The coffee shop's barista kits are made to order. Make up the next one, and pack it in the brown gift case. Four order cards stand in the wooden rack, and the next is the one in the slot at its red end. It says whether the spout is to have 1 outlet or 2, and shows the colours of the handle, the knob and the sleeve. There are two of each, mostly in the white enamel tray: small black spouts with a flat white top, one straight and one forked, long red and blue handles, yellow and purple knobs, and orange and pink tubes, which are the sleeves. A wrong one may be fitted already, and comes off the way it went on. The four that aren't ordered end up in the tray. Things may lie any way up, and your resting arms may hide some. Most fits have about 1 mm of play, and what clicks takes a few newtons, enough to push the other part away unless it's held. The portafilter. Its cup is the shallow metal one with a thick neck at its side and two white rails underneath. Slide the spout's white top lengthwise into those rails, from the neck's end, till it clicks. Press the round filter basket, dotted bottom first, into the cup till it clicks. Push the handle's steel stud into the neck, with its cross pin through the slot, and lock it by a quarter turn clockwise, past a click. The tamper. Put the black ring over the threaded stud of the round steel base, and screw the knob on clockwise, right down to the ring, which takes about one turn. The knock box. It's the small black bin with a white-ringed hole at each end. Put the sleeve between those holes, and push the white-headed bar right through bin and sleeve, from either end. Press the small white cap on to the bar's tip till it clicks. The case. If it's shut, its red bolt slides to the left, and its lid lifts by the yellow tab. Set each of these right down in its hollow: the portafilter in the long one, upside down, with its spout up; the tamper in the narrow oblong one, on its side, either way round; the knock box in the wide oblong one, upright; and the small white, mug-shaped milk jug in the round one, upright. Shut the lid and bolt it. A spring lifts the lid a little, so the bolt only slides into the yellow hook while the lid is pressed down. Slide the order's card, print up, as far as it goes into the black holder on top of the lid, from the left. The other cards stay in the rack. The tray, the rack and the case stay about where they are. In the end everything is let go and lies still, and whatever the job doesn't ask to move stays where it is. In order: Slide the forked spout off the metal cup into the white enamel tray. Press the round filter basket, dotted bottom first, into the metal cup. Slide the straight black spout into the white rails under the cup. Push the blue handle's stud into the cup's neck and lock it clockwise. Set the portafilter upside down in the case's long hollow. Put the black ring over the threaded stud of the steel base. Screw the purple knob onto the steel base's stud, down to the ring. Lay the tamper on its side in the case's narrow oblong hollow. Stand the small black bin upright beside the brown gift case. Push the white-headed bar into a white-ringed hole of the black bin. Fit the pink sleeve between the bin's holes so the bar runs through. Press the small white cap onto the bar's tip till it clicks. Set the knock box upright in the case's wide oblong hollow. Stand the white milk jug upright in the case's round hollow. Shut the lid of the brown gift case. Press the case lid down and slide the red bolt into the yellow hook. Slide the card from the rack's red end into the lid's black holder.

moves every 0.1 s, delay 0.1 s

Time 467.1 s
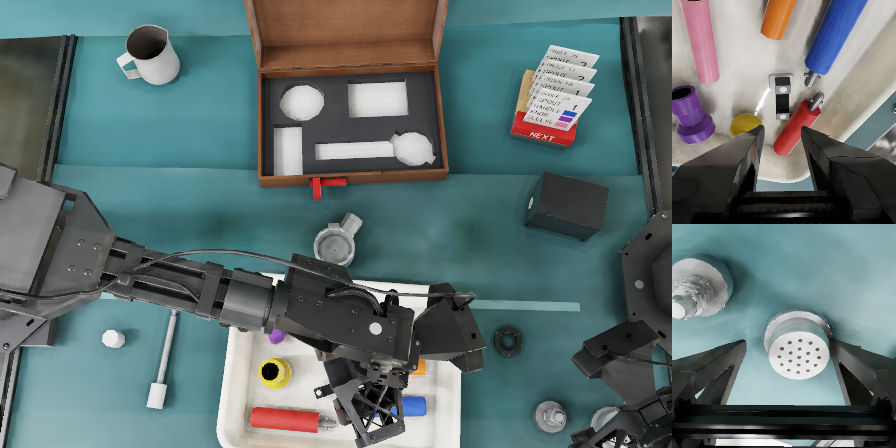C573 R576696243499600499591501541064 L493678258480597488534496406027

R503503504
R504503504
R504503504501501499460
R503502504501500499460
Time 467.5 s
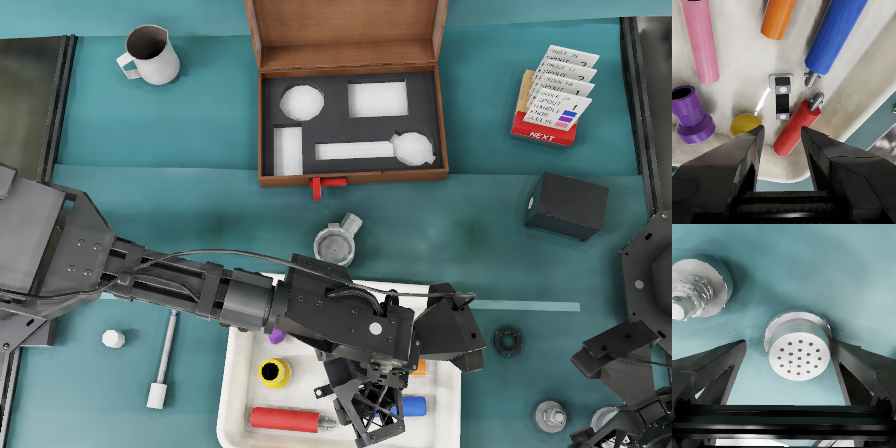C573 R576696243499600499591501541051 L493678258480597488534496406027

R503502504501500499460
R503502503500501499460
R502501503500501500460
R502501503500501500460
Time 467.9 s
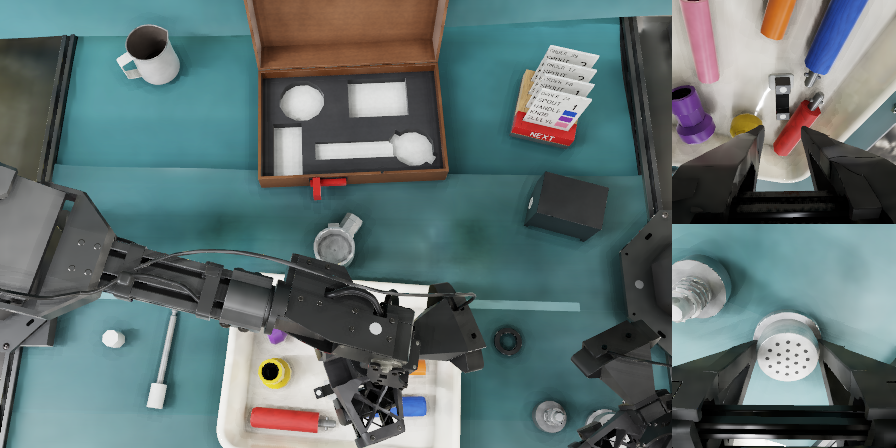C573 R576696243499600499591501541044 L493678258480597488534496406027

R502501503
R502501502
R502501503
R502502503
R502501502
R502501502
R502502502
R501501502
R502501503
R502501502
R501501502
R501501502
R501501502
R502501502
R502501502
R501501502
R493485491496500503490 L491501528499493504540
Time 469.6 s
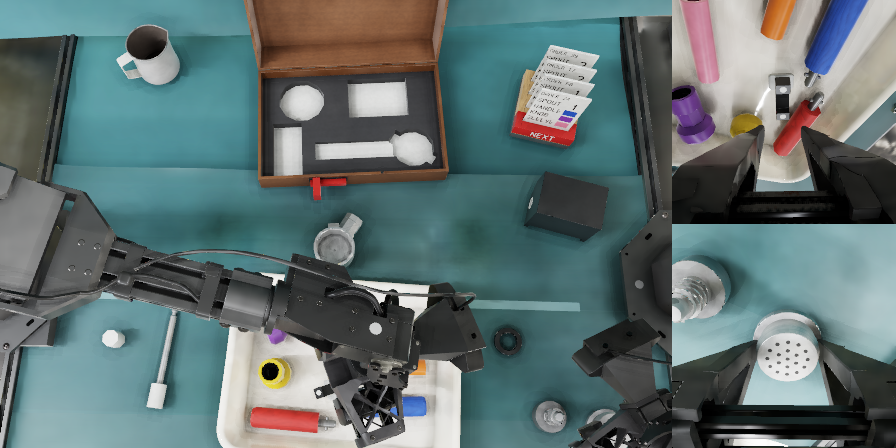C573 R576696243498600499591502541043 L493678258480597488534496406027

R485468481490499507490 L482503556498486508540
R485465485496495505490 L469503559487483513528
R488468492504492501490 L461502545476483514509
R485474500511481500490 L460496523468483511500
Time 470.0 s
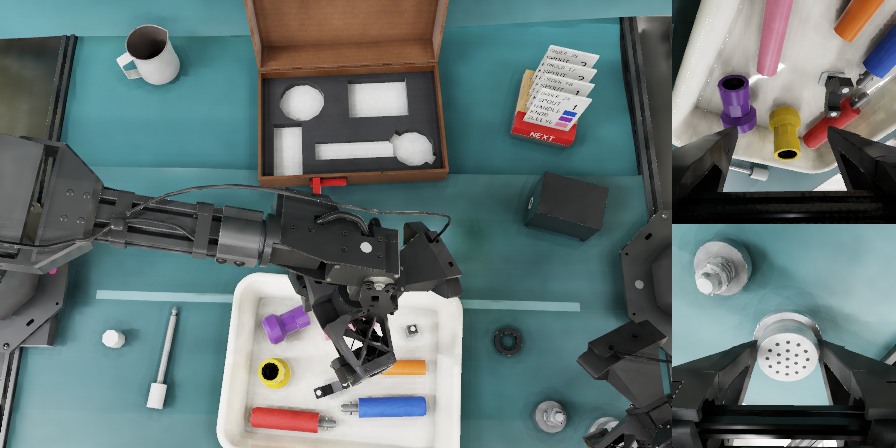C573 R575688241497600498590504544043 L484678276472592471550488414069

R478475503513471502490 L463490510466483508500
R472475503515466503490 L474488502466482504500
R468473502515466504490 L485488501467480501500
R466471503516466503490 L499486497468480499500
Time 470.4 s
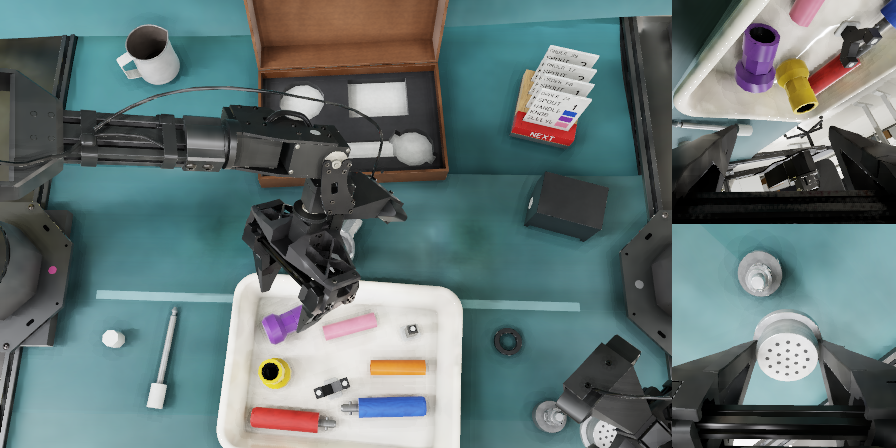C573 R568681244494599514565493575043 L475674279479571433567460438069

R465469503517467503490 L509485493469480499500
R463466504519468502490 L524482493469479497500
R462463505520468501490 L534480495470478496500
R463461508522470499490 L543480504470476497500
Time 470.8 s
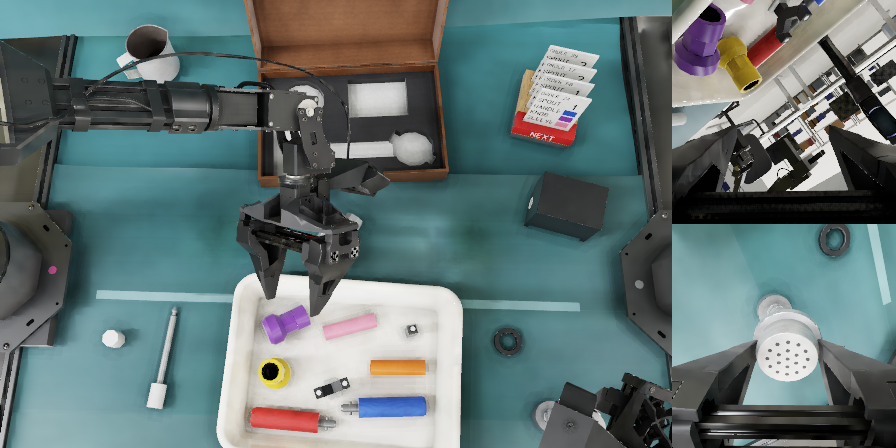C573 R557672247485593533528472592043 L483665279504544410575440474069

R463460511523472498490 L548479512470474497500
R465463520526475495490 L550478523470472496500
R467467529529477493490 L552475532471471495500
R467473537530479491490 L546470531473475494500
